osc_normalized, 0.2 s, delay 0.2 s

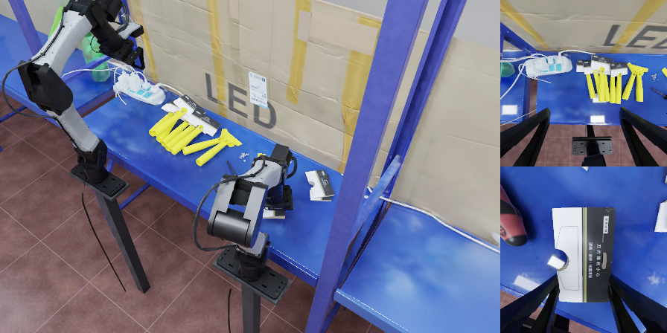R 195 -259 40, 23 7 -97, 55 -83 7, 66. L 275 352 294, 45 -1 -89, 0 -100 1, 98. Camera -453 -613 1002, 57 39 -73, 56 -83 0

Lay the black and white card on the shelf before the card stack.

[0.002, 0.001, -0.017, -0.003, -0.006, -0.001, -0.23, 0.000, 0.000, 0.000, 0.000, 0.000, 0.000, -1.00]
